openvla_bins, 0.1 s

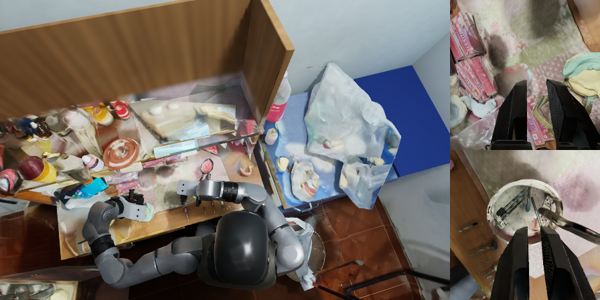R -87 146 1005, -18 10 98, 11 -99 12, 9. L -289 172 949, 38 -7 92, -17 97 14, 15. Camera 1081, 1 -30 -95

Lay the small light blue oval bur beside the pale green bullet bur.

128 129 130 127 127 131 25 128 128 128 128 128 128 49
